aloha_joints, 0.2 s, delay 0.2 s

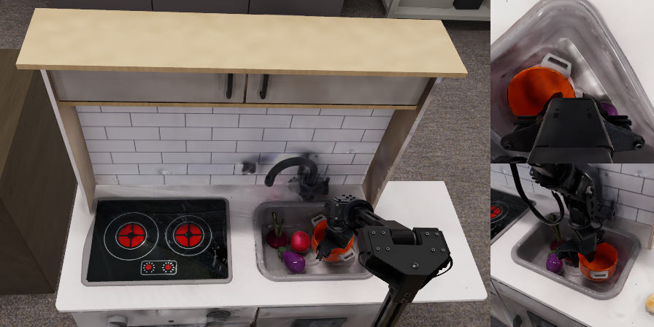R joints -5 8 39 1 42 122, 259 -17 -5, 2 -1 -100, -79 61 -2, 26. Camera -193 257 858, 61 -12 -78, -9 -99 8
[-0.081, 0.133, 0.683, 0.020, 0.738, 2.126, 0.47]

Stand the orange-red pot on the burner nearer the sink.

[-0.084, 0.177, 0.689, 0.029, 0.702, 2.116, 0.00]
